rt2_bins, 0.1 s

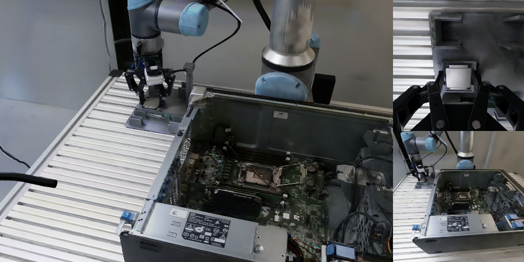R 376 86 20, 1 0 -100, -100 0 -1, 55. Camera 39 921 639, 18 -75 -63, -97 -24 0

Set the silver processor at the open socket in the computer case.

0 128 128 128 128 128 128 96
